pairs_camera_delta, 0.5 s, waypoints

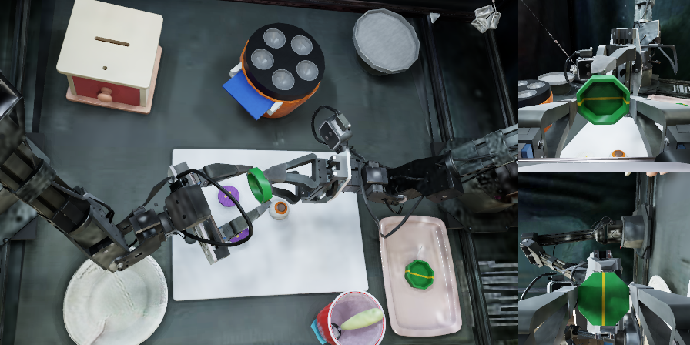R 11 11 733, -97 -8 -22, -23 33 92, 52. L -6 24 728, 87 -36 32, 43 88 -18, 52. Camera 854, 23 -31 -92

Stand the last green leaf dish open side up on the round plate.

R: position x=+0 y=+1 z=-1 rotation rx=+0.3 ry=-0.3 rz=-0.4 grip=+15 | L: position x=+0 y=-2 z=+1 rotation rx=+0.1 ry=-0.1 rz=-0.4 grip=-12
